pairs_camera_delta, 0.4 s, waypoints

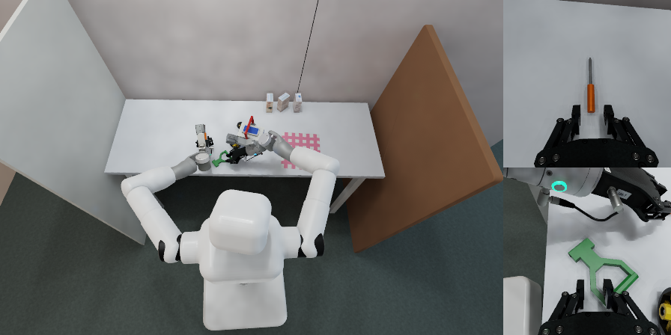R -121 -48 1381, -77 26 59, 6 -88 47, 24. L -250 -156 1438, -12 -53 84, 99 -12 7, 29. Camera 1245, 1 -46 -89

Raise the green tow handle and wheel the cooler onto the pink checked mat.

R: position x=-17 y=+12 z=+28 rotation rx=+0.3 ry=-0.6 rz=-0.7 grip=-6 | L: position x=-3 y=-3 z=+34 rotation rx=-0.1 ry=+0.0 rz=-0.1 grip=-10
